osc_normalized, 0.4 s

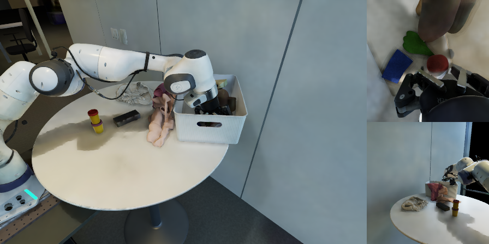R 681 -501 60, 27 -18 -95, 31 -91 26, 87. Camera 65 -838 612, 60 51 -62, 65 -76 0

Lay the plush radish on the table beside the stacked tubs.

[0.022, -0.015, -0.067, -0.001, 0.002, -0.006, -0.99]
